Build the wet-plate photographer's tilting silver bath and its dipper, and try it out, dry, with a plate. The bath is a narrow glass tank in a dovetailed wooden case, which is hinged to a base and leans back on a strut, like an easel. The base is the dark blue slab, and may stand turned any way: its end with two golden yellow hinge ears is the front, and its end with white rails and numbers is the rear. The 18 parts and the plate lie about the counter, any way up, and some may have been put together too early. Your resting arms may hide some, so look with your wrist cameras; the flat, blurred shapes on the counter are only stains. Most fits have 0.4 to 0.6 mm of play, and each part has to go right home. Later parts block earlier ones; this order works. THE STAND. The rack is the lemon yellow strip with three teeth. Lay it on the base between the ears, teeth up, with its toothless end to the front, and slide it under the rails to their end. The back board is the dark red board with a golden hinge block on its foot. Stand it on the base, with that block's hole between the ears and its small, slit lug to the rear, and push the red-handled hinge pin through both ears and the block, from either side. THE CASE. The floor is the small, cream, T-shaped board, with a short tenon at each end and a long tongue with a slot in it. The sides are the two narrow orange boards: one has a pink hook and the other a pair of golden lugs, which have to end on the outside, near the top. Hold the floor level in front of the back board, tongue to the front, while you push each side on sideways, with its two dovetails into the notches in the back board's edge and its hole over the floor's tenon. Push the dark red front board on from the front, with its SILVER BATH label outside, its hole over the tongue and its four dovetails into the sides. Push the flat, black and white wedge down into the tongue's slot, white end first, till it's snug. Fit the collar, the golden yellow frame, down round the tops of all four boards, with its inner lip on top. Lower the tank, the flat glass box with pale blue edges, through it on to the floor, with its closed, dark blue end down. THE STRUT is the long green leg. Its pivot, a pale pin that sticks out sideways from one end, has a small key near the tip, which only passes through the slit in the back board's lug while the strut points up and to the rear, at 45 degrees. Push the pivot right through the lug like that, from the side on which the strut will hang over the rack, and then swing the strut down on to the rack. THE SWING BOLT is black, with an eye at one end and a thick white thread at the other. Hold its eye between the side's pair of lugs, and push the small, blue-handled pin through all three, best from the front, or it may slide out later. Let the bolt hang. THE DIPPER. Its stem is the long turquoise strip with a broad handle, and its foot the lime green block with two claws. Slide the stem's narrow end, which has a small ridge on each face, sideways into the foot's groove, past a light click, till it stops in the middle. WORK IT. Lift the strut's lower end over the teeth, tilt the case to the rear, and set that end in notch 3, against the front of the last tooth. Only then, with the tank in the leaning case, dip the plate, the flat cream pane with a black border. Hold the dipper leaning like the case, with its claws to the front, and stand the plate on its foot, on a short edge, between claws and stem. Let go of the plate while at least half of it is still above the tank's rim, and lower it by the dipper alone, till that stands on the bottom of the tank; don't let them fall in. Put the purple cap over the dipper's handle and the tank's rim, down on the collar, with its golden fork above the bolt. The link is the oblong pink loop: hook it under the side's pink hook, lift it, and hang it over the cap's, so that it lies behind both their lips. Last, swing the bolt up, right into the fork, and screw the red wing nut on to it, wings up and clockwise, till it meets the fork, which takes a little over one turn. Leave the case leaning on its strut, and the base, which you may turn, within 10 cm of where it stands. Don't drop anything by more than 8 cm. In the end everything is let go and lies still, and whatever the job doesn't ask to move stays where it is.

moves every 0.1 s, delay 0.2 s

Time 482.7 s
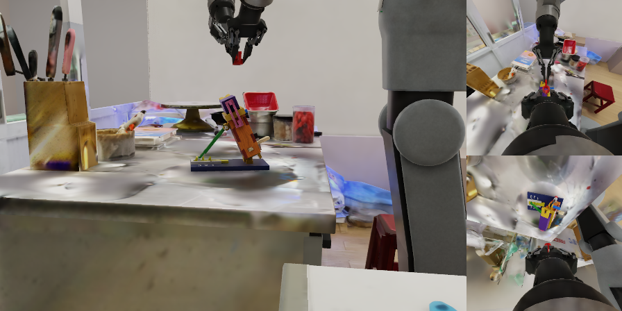C510 R497489535518571432597500525014e558396620 L498492532483569570597499525024e542393406

R499494505 L500502499
R498489510
R493480519
R491474525
